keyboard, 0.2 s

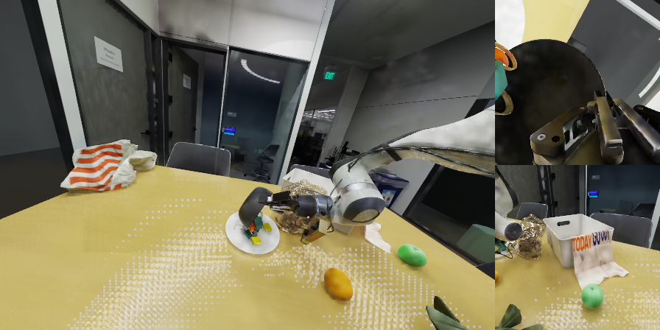R 97 261 410, -99 8 8, -11 -86 -50, 6. Camera 444, 6 32 94, 99 -17 0

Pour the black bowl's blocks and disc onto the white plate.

> d1 x6
